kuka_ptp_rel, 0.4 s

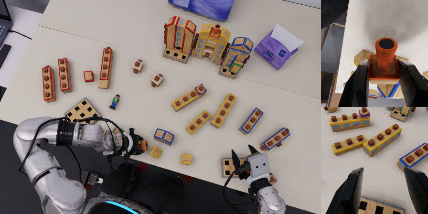R joints -5 -56 -8 -14 37 35 40, 320 -205 113, 68 54 -49, 64 -76 5, 49. L joints -55 72 -71 -36 100 -45 -14, 212 81 38, 27 -42 -87, 85 52 1, 31. Camera 137 -22 857, 26 12 -96, 43 -90 0

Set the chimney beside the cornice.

R: PTP_REL {A1 0.10, A2 0.04, A3 -0.05, A4 -0.03, A5 0.01, A6 -0.09, A7 -0.11}
R: GRIP(49.0)
L: PTP_REL {A1 -7.52, A2 0.47, A3 2.05, A4 -1.28, A5 -11.44, A6 -6.86, A7 -3.49}
L: GRIP(0.0)
